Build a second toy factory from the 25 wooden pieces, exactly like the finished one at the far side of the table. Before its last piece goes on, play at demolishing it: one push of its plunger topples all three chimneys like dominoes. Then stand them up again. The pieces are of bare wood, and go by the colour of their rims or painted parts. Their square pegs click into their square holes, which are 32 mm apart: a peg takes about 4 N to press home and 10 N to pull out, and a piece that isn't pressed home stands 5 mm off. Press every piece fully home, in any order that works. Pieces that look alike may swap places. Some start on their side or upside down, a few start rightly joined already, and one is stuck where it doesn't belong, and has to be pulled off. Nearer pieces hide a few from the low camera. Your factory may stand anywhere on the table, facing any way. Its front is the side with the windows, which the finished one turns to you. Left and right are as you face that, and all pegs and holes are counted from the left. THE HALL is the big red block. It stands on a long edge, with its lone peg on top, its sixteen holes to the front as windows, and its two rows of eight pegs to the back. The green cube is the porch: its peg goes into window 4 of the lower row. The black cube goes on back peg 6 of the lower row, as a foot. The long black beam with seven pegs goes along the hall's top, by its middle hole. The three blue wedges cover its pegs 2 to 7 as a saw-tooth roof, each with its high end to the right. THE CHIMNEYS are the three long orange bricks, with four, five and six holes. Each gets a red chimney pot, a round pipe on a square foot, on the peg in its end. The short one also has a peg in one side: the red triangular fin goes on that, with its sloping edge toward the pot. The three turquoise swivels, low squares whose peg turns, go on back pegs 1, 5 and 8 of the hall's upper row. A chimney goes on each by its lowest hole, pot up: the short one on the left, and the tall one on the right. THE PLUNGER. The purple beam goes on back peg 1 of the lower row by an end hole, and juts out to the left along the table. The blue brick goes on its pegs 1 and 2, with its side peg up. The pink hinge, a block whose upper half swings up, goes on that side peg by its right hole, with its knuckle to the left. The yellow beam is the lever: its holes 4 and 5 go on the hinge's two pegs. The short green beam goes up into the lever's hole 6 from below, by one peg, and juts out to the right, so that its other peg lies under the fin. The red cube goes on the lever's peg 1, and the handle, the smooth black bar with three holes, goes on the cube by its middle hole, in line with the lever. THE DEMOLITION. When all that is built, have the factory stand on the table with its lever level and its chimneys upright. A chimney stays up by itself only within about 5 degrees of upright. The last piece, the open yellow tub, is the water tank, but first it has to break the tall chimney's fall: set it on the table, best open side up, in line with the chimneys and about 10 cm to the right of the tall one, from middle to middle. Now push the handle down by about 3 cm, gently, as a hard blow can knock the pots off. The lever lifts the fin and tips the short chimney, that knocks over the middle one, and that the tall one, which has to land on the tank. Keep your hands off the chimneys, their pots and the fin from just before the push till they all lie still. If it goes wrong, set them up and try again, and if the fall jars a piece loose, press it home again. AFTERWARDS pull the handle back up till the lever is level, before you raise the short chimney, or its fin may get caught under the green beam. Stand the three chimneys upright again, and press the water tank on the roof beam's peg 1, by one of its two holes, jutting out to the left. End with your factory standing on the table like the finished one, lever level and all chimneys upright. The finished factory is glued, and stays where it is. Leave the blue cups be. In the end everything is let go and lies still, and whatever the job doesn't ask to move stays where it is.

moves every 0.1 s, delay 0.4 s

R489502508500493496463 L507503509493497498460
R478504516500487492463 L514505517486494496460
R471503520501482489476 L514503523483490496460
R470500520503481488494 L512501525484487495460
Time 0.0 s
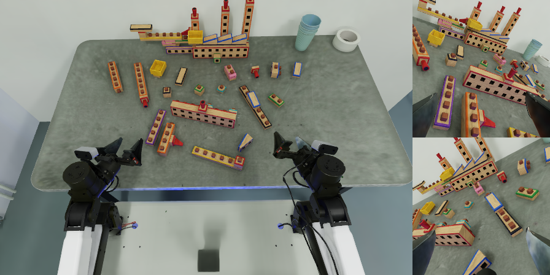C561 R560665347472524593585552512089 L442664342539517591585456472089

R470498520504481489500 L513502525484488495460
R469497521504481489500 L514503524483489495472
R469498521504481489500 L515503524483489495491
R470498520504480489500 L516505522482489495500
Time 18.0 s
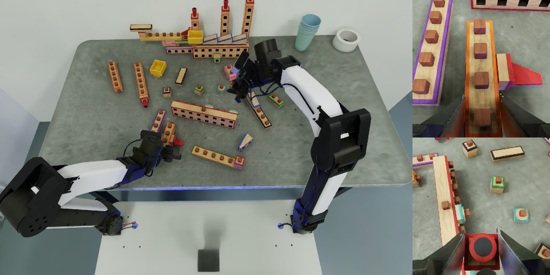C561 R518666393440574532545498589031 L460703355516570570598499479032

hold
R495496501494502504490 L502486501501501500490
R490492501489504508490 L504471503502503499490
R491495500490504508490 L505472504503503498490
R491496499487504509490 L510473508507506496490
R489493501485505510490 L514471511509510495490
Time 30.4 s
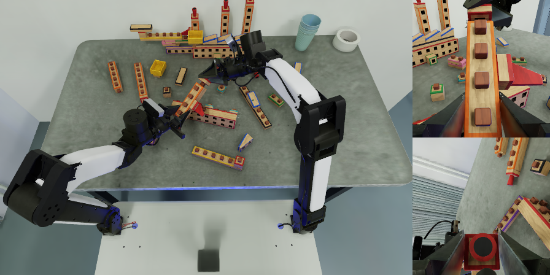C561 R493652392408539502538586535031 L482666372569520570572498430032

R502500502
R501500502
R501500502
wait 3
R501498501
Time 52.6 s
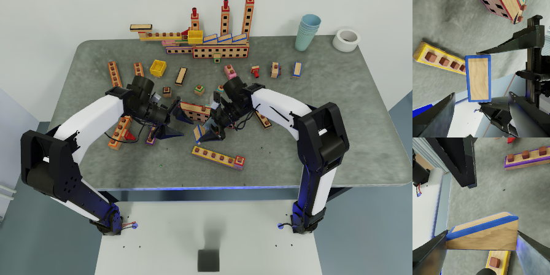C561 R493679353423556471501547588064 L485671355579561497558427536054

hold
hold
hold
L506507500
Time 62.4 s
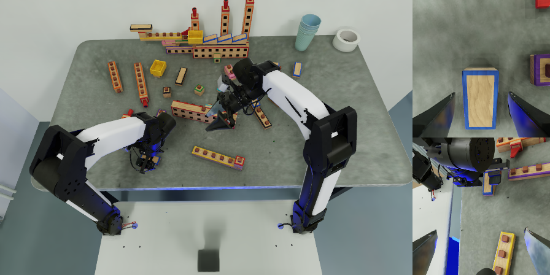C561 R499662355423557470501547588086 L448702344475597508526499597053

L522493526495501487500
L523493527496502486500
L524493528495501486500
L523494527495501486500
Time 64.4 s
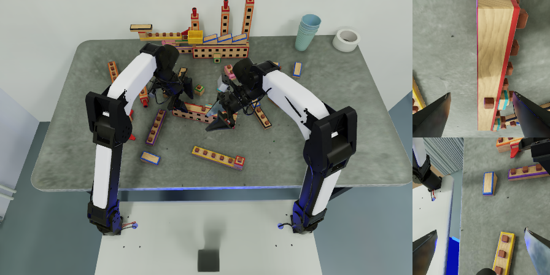C561 R499662355423557470501547588086 L483685388543590491523499597063

L505503504
L503503503
L501502501
L501502501
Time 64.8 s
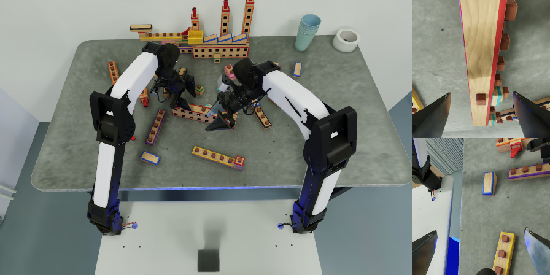C561 R499662355423557470501547588086 L486685391547588490523498597063

L501502501
L501502501
L501502501
hold
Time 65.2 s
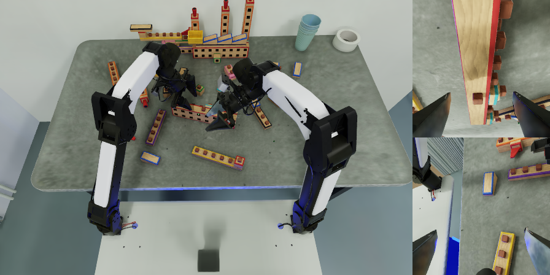C561 R499662355423557470501547588086 L487685392548587490523498597063

hold
hold
hold
L505509499
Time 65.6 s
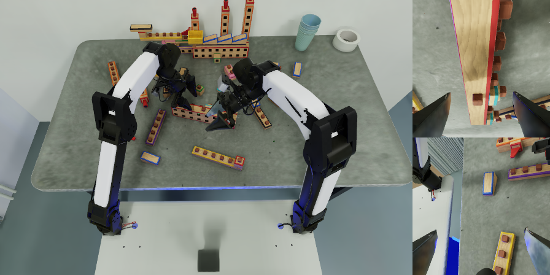C561 R499662355423557470501547588086 L487685392548587490524499597063

L509516498
L511517498499500500500
L509509499
L507508499
L506509499
L505509499
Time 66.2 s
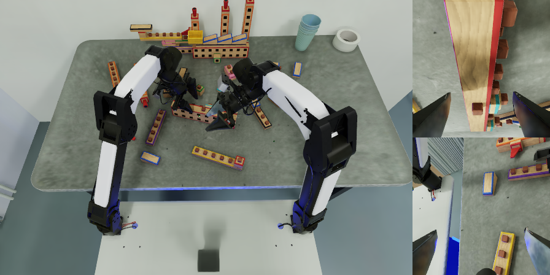C561 R499662355423557470501547588086 L488689392548587489524499597063

L505509499
L505508499
L505507499
L505508499
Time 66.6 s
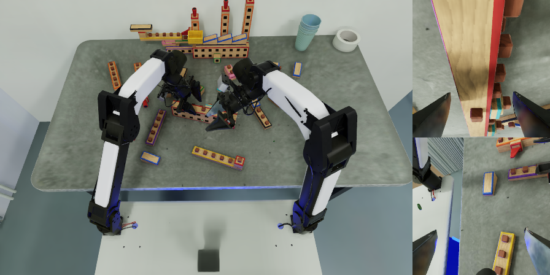C561 R499662355423557470501547588086 L491692391548587489525499597063

L504506499
L502504500
L501502500
L501501500499500500460
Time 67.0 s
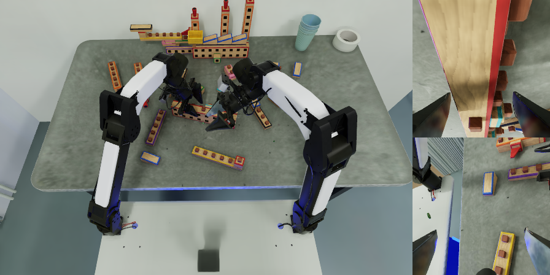C561 R499662355423557470501547588086 L492695391549587489524499597063

L501501500499500500460
L501501499499500500460
L500501500500500501460
L500501500500500500460
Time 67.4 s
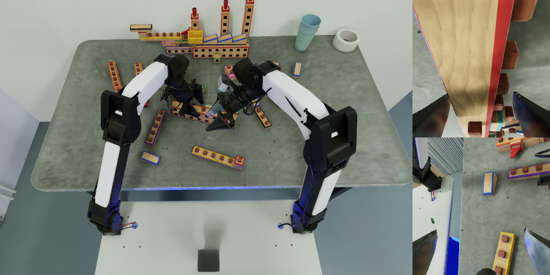C561 R499662355423557470501547588086 L493696391549587489524499597063

L500501500500500500460
hold
hold
hold
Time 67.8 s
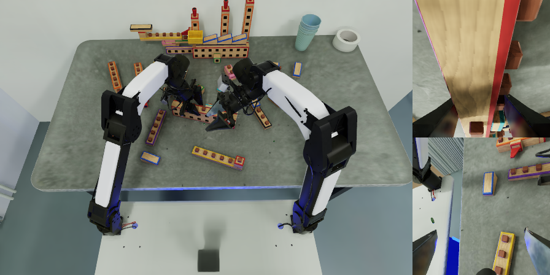C561 R499662355423557470501547588086 L493696391549587488524500597043

hold
L499486498503500500490
L499471496506501500490
L500470496506501500490
L501469495512502497490
L501473492517503496490
L501473493522505496490
L504473497524505495490
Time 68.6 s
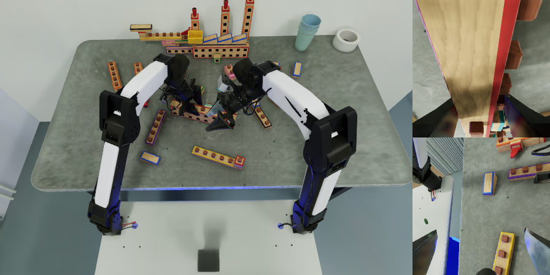C561 R499662355423557470501547588086 L492694390546588491524498597043

L504475498525505495490
L503476497524505495490
R505487507499501500500 L504475498524505495490
R509475514498503500500 L504475500523505495490
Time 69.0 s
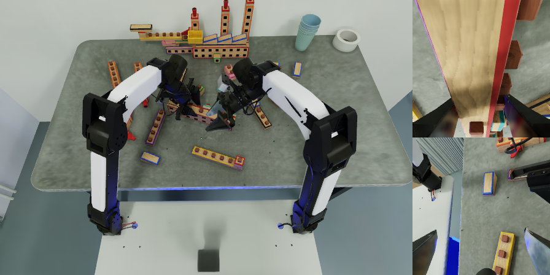C561 R499662355423557470501547588086 L491688384546589503528482594043

R510475513498503500500 L504477502519504496490
R514487517495503499500 L504477502518504496490
R518496524493503498500 L504477501519504496490
R521500527493504498500 L503476501519504495490
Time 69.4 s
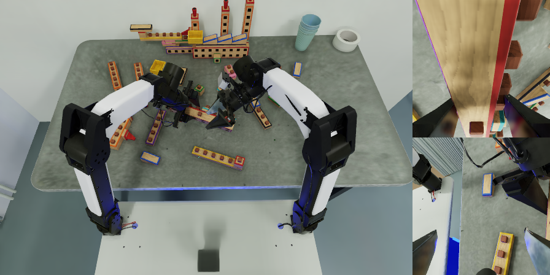C561 R499659357423557471502547588086 L490684380548585522532460586043

R516512521494503499500 L504475501519504495490
R511522516496502500500 L504475501519504495490
R509526515497502500500 L504475502518503496490
R506519511498501500500 L505476504515503496490
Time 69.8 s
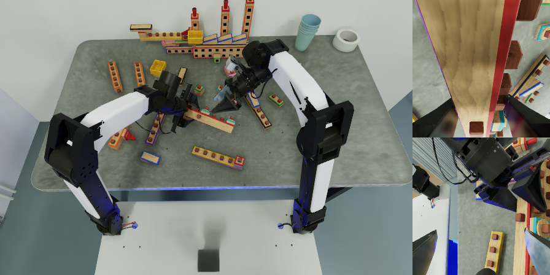C561 R504654365422556473506551586086 L490683378549581532535448578043

R501517506 L505476505514503496490
R497516502499500500500 L504477504513503496490
R496516502 L504478504513502496490
R495514501 L504478504512502496490
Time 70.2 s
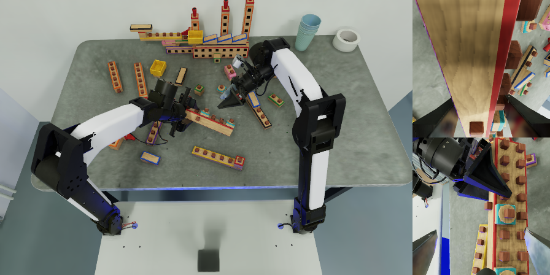C561 R509661373421556473511556582086 L489680375551574543537436567043

R496512500 L504478505511502496490
R497510500 L505478505511502496490
R497509500498501500500 L505479505510502496490
R497509500 L504479505510502496490
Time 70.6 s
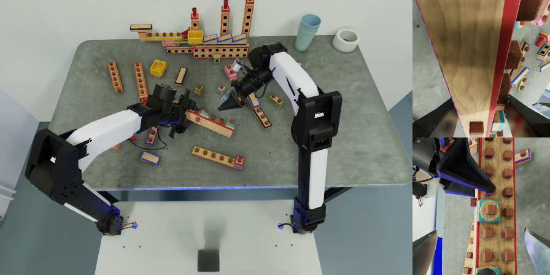C561 R509667375421555473511556582086 L489679374552571548538430561043

R497509500 L504478505510502496490
R497507499 L505478505509502496490
R498505498 L505479506508501496490
R498502498 L504480506507501497490
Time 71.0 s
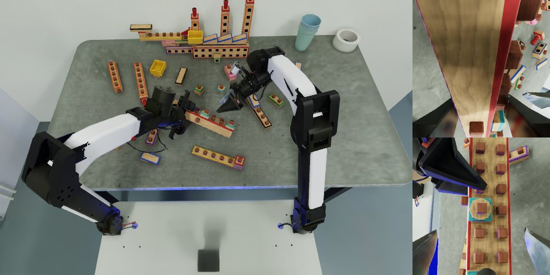C561 R508670375421555473511556582086 L489678373553568550539428557043

R498501498 L504481506507501497490
R498501498 L504481506507501496490
R499501498 L504484506506501497490
R499501499 L503490503503501498490
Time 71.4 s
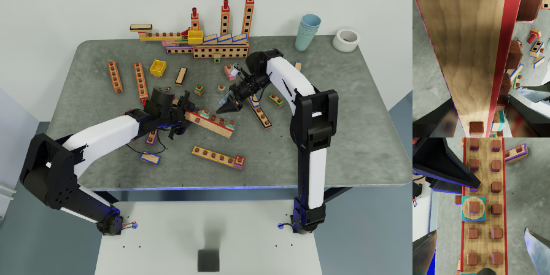C561 R508672376421555473512556582086 L489678373554567552539426555043

L502495501
L501498500
hold
hold
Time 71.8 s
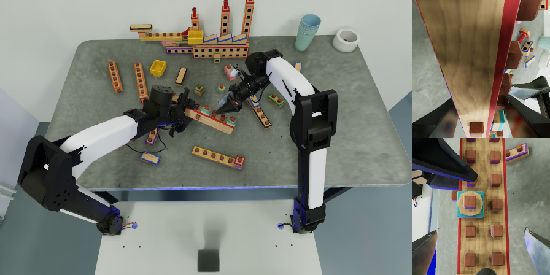C561 R508672375421555473512557581086 L490674375555563555538422551043

hold
hold
R494505497
R487511495
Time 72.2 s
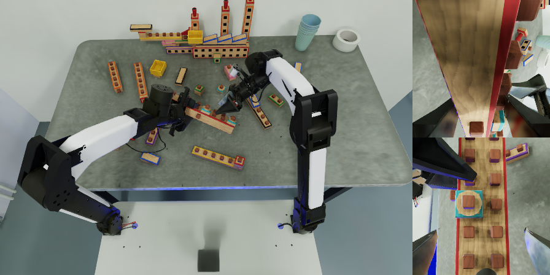C561 R508672375421555473512557581086 L490673375556562555537422550043

R484512495500500501500
R486508497
R489505498
R494502500
R495501500500500501500
R495502499
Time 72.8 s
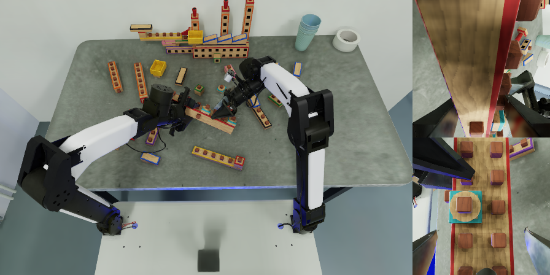C561 R503677373421555471511559580086 L490673375556562555537422550043

R494503498
R494505499
R494505499
R495505499
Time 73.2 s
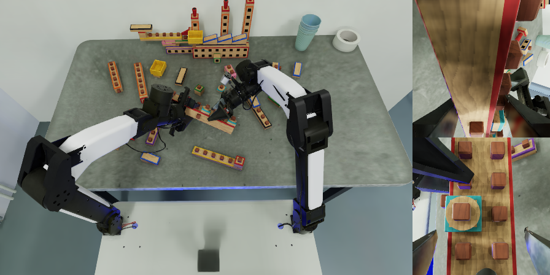C561 R501678372421554471511559580086 L490673375556562555537422550043

R497502500
hold
R500500501501500500460
R500500501501500500460
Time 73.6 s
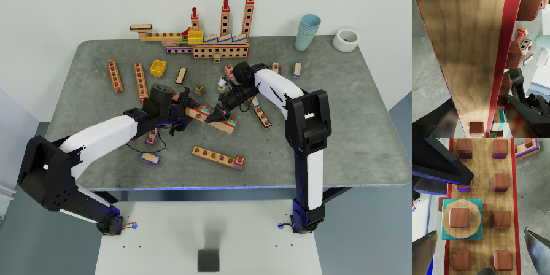C561 R498680371421554471511559580086 L490673375556562555537422550043

R500500501501500500460
R500500501501500500460
R500500501501500500460
R500500501500500500460
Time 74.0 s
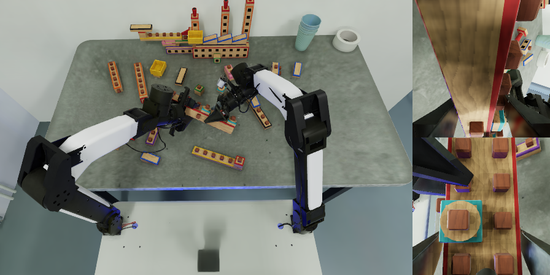C561 R498680371421554471511559580069 L490673375556562555537422550043

hold
hold
hold
hold
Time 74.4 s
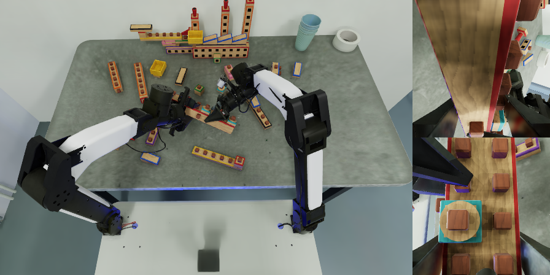C561 R498680371421554471511559580064 L490673375556562555538422550043

L500500500500500500524
L500500500500500500524
L500500499500499500521
R500497499 L498506498
R499496499 L497507498
R499496500 L497507499
R499496500 L498505499
R499497500 L489496493
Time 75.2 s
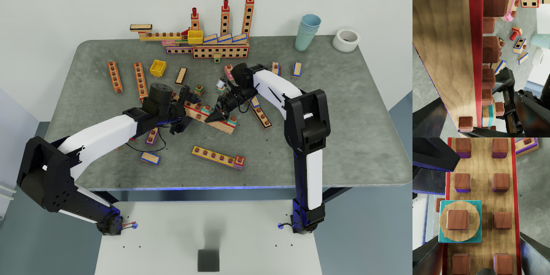C561 R498681371421555471512559580064 L491671375557560556536420548066

R499497500 L480488487498498501500
R501502501506497498490 L472482488499497501500
R502507502512495495490 L468483492498495502500
R503507502511496494490 L477491495498497502500
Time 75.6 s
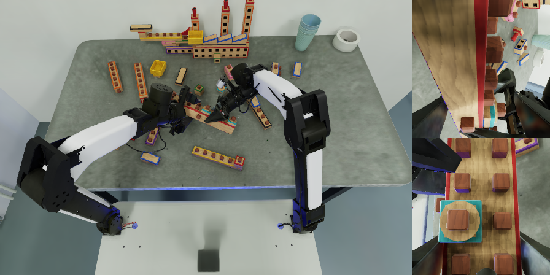C561 R498681371422555471512560579064 L490671375557561556536421549066

R502508502511495494490 L477492499497495502500
R503511501512495493490 L471490503498493502500
R503511501511495493490 L472489504498493502500
R503511502512495493490 L471490505498493503500
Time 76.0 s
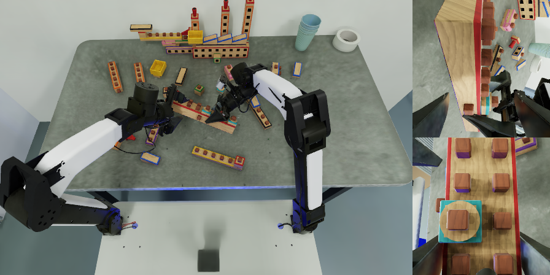C561 R499682372424559472511554584064 L481665371553562558534422552066

R504512503513495492490 L468490507497491503500
R504511503512495492490 L470491506498492503500
R504512503513495492490 L484495503499496502500
R505514503516494491490 L495499500
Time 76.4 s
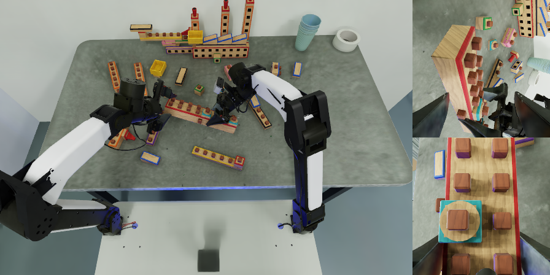C561 R499685372429566476510544589064 L472661372548564561531423556066

R505516504518493489490
R505517506518493489490
R505518506514495492490
R504517505510497494490
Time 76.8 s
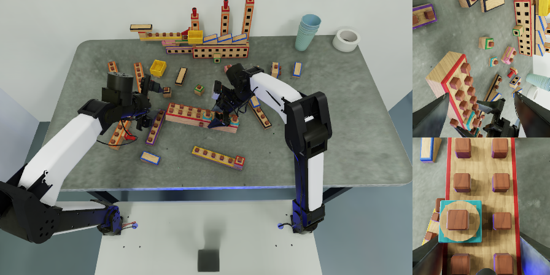C561 R501689372436575482506528596064 L463658374540566563527426561066

R503514504507498496490
R501511503506498497490
R501509503505499497490
R501509503505499497490
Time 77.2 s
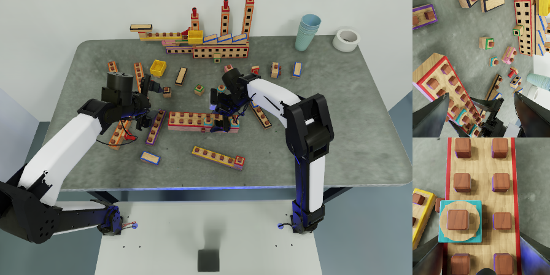C561 R502695373445583491501511599064 L463658374540567563528426561066

R502510503505499497490
R502510503505499497490
R502507503504500497490
R501504503503500497490
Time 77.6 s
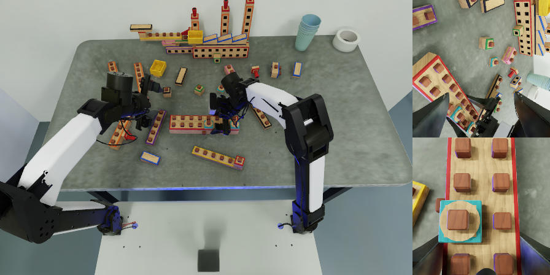C561 R503699373447585494499506600064 L463658374540567563528426561066

R501502503
R501502502
R501502502
R501502502
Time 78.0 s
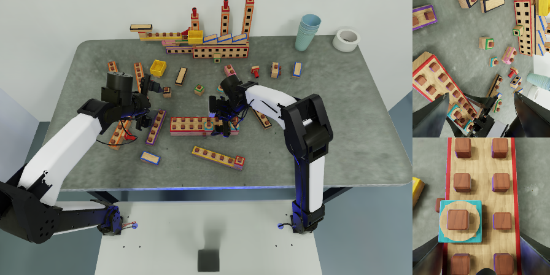C561 R503701374448585496498504600064 L463658374540567563528426561066

R501501502
R501501502
hold
hold
